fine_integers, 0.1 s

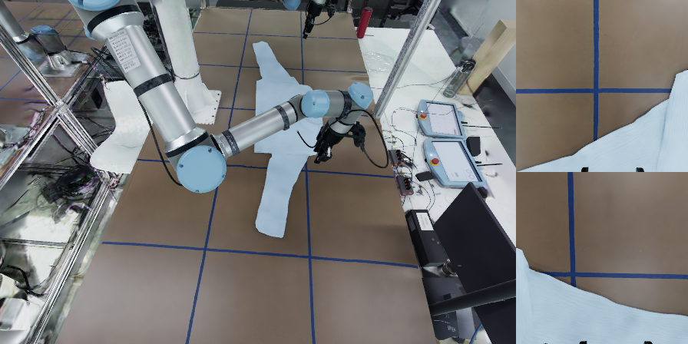R 600 -483 211, -24 4 -97, 0 -100 -4, 44. L 585 380 229, -24 -4 -97, -1 -100 4, 44. Camera 418 -1128 993, -4 58 -82, 100 7 0
59970,-48287,21074,-30819,-86,3767,4405,58530,38021,22861,30820,-166,-3765,4368

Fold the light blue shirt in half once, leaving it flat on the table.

59870,-48758,21804,-30894,12,3391,4365,58389,38452,23610,30857,-157,-3511,4412
